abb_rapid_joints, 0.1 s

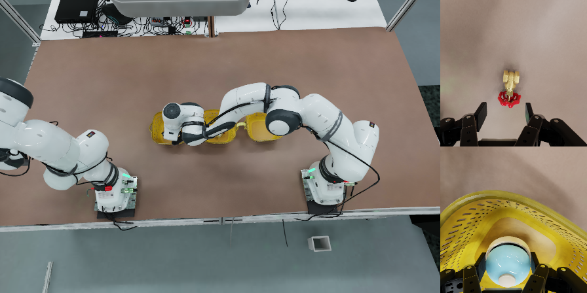R joints 58 60 20 -69 -37 135 -123, 260 235 28, 20 15 -97, -58 81 0, 65. L joints 52 -11 17 -162 -22 134 -34, 155 776 102, 21 -35 -91, 86 51 0, 60. Camera -303 -4 1197, 37 -1 -93, -3 -100 -1
T_ROB_R: MoveAbsJ [58.3,60.3,20.5,-68.6,-36.6,134.8,-123.2], vmax, fine, tool0;
T_ROB_R: g_MoveTo 64.9;
T_ROB_L: MoveAbsJ [51.9,-11.3,17.1,-162.1,-22.1,134.0,-33.9], vmax, fine, tool0;
T_ROB_L: g_MoveTo 60.2;

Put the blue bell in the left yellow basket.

T_ROB_R: MoveAbsJ [60.0,63.9,19.3,-63.6,-37.5,134.7,-123.5], vmax, fine, tool0;
T_ROB_R: g_MoveTo 24.7;
T_ROB_L: g_MoveTo 59.8;
